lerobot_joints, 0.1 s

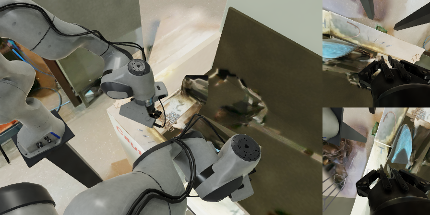R joints -9 -22 -2 -160 -2 136 58, 359 -388 162, 0 0 -100, 93 36 0, 22. L joints -49 3 7 -140 2 145 -67, 364 -4 121, 3 1 -100, -37 93 -1, 22. Camera 98 -395 972, 35 39 -85, 74 -67 -1
{"right_j1.pos": -9.1, "right_j2.pos": -22.4, "right_j3.pos": -2.2, "right_j4.pos": -159.5, "right_j5.pos": -2.2, "right_j6.pos": 136.5, "right_j7.pos": 58.5, "right_grip.pos": 25, "left_j1.pos": -48.7, "left_j2.pos": 2.9, "left_j3.pos": 6.5, "left_j4.pos": -140.5, "left_j5.pos": 1.9, "left_j6.pos": 145.2, "left_j7.pos": -66.7, "left_grip.pos": 26}

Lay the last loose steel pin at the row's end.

{"right_j1.pos": -9.1, "right_j2.pos": -22.4, "right_j3.pos": -2.2, "right_j4.pos": -159.5, "right_j5.pos": -2.2, "right_j6.pos": 136.5, "right_j7.pos": 58.5, "right_grip.pos": 25, "left_j1.pos": -48.5, "left_j2.pos": 2.9, "left_j3.pos": 6.3, "left_j4.pos": -140.1, "left_j5.pos": -0.7, "left_j6.pos": 143.9, "left_j7.pos": -63.6, "left_grip.pos": 25}
